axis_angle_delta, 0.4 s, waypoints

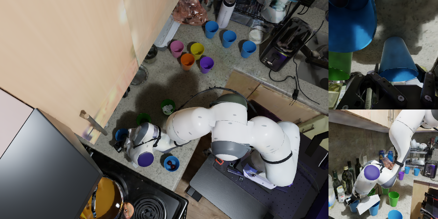R 610 314 66, 58 -10 -81, 17 99 0, 78. Camera 285 389 1424, 17 -22 -96, -79 -61 0

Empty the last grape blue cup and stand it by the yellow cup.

position: -0.5 -0.1 5.3; rotation: 0.14 0.99 0.01 0.7; gripper: 3.8
